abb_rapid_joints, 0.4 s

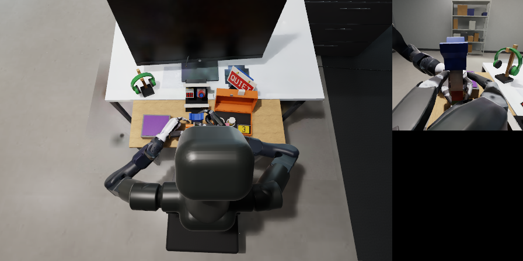R joints -36 -37 65 -29 40 8 -42, 351 29 195, -2 100 0, 100 2 2, 31, tips 16 92 171, 17 140 186, 0 92 117, -19 97 119, -36 103 117. L joints -12 40 -39 -18 -3 4 12, 355 74 94, 7 -97 -24, 97 0 26, 31, tips -3 94 164, -3 144 176, 10 97 113, 24 100 112, 41 104 109. Camera -16 19 1138, 31 1 -95, 0 -100 -1
T_ROB_R: MoveAbsJ [-36.2,-36.7,64.7,-29.4,40.1,7.6,-42.2], vmax, fine, tool0;
T_ROB_R: g_MoveTo 31.0;
T_ROB_R: Set_thumb [16.0,92.4,171.4];
T_ROB_R: Set_index [16.7,139.6,186.1];
T_ROB_R: Set_middle [0.0,92.2,116.8];
T_ROB_R: Set_ring [-18.6,97.0,119.5];
T_ROB_R: Set_little [-35.9,102.9,116.5];
T_ROB_L: MoveAbsJ [-11.9,40.1,-39.5,-18.4,-2.7,4.4,11.8], vmax, fine, tool0;
T_ROB_L: g_MoveTo 31.3;
T_ROB_L: Set_thumb [-3.1,93.7,163.6];
T_ROB_L: Set_index [-2.5,144.1,175.7];
T_ROB_L: Set_middle [9.7,96.9,112.6];
T_ROB_L: Set_ring [24.4,100.0,112.0];
T_ROB_L: Set_little [41.2,103.7,108.6];

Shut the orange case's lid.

T_ROB_R: MoveAbsJ [-36.3,-46.2,62.6,-30.7,44.3,5.7,-37.2], vmax, fine, tool0;
T_ROB_R: g_MoveTo 30.5;
T_ROB_R: Set_thumb [15.9,93.1,171.1];
T_ROB_L: MoveAbsJ [-8.0,47.3,-34.6,-19.9,-4.1,-1.1,13.7], vmax, fine, tool0;
T_ROB_L: g_MoveTo 37.4;
T_ROB_L: Set_thumb [-3.0,94.1,163.5];
T_ROB_L: Set_index [-2.5,143.4,175.6];
T_ROB_L: Set_little [41.2,103.7,108.5];
